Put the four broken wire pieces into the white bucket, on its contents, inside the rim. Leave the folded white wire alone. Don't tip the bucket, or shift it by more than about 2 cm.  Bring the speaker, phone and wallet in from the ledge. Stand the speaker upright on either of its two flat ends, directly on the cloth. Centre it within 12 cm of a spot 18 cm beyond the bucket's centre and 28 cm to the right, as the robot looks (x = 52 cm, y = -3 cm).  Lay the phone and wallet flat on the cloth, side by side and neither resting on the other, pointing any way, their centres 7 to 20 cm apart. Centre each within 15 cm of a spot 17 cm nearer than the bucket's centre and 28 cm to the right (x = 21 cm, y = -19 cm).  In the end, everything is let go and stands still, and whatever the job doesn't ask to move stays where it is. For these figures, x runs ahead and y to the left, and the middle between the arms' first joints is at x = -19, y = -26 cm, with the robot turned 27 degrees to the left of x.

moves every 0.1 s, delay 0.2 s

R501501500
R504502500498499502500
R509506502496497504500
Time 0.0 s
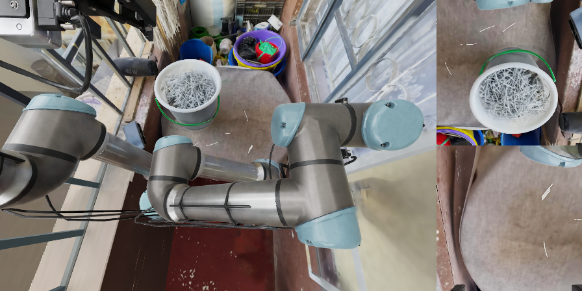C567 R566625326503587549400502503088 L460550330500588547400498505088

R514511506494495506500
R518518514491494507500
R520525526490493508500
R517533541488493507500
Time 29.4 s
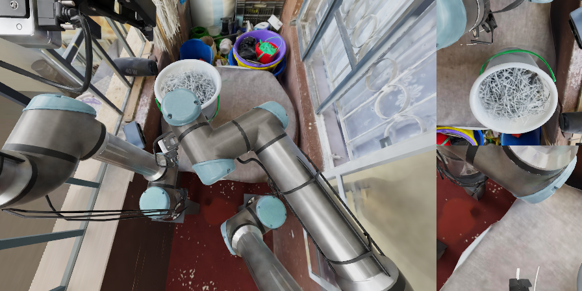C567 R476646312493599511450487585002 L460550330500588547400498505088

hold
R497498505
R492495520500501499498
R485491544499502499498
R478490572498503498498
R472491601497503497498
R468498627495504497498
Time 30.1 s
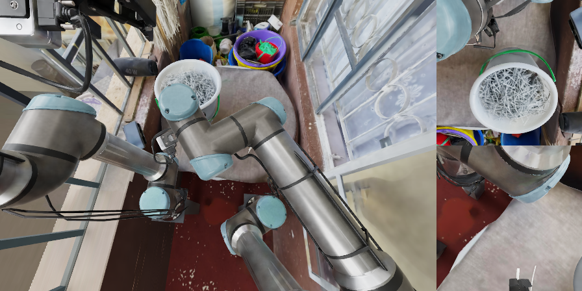C567 R474645316493599510450488586002 L460550330500588547400498505088

R475501605496503497498
R476511618496503497498
R479523628495503497498
R484522604496503498498
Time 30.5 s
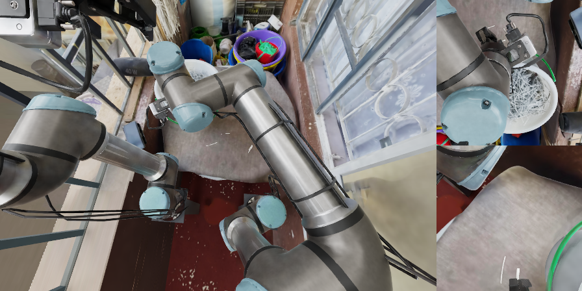C567 R467643341496600507452492587002 L460550330500588547400498505088

R487532614496503498498
R491541616496503498498
R494549617496503498498
R497550607496503498498
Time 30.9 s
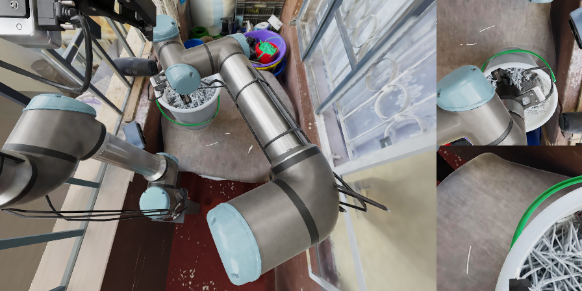C567 R462648368498600504454496589002 L460550330500588547400498505088

R500543584497502499498
R501531556
R501519533
R501511518
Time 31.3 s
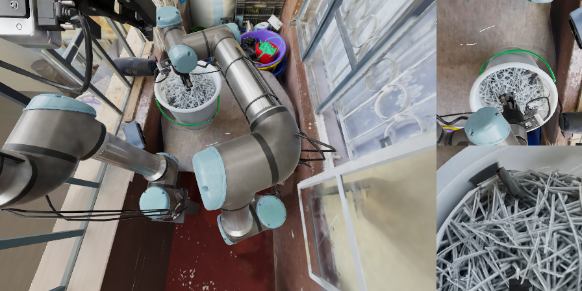C567 R461659394500600501456499590002 L460550330500588547400498505088

R500506509
R500503505
R500502503
R500501502
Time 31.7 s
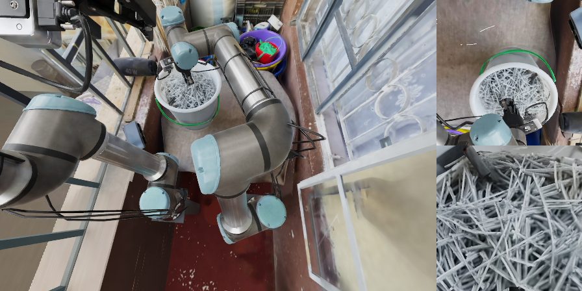C567 R461662399500600500457500590002 L460550330500588547400498505088

hold
hold
R500500501500501500514
R500499501500501500512
R500499500500500500512
